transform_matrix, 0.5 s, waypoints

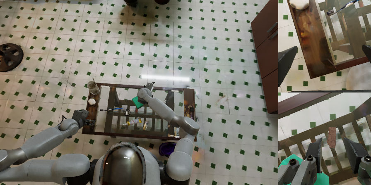R 557 -110 56, 31 -13 -94, -39 -92 0, 35. L 328 317 170, 39 -13 -91, -30 -95 0, 98. Camera 44 -40 1473, 36 0 -93, 3 -100 1
right matrix: 0.865 -0.393 0.312 0.557 -0.371 -0.920 -0.131 -0.110 0.338 -0.002 -0.941 0.056; gripper: 0.035
left matrix: 0.869 -0.301 0.393 0.328 -0.273 -0.954 -0.127 0.317 0.413 0.003 -0.911 0.170; gripper: 0.098

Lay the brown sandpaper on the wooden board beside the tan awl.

right matrix: 0.863 -0.393 0.316 0.559 -0.370 -0.919 -0.133 -0.112 0.343 -0.002 -0.939 0.057
left matrix: 0.868 -0.294 0.400 0.332 -0.269 -0.956 -0.117 0.327 0.417 -0.007 -0.909 0.173
